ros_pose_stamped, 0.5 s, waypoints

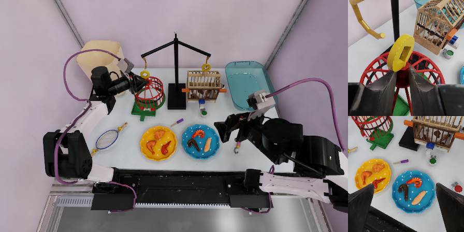R 155 -153 359, 84 45 -29, 42 -89 -15, 86. L 413 164 272, 62 -78 -10, -78 -62 1, 16. Camera -123 9 849, 51 3 -86, 1 -100 -3
right_pose: {position: {x: 0.1553, y: -0.1528, z: 0.3586}, orientation: {x: -0.793, y: -0.130, z: -0.564, w: 0.190}}
right_gripper: {position: 0.0856}
left_pose: {position: {x: 0.4135, y: 0.1643, z: 0.2720}, orientation: {x: 0.672, y: -0.318, z: 0.601, w: 0.294}}
left_gripper: {position: 0.0158}

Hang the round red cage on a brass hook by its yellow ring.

right_pose: {position: {x: 0.1553, y: -0.1528, z: 0.3587}, orientation: {x: -0.793, y: -0.130, z: -0.564, w: 0.190}}
left_pose: {position: {x: 0.4149, y: 0.1619, z: 0.2849}, orientation: {x: 0.665, y: -0.314, z: 0.612, w: 0.289}}
left_gripper: {position: 0.0000}
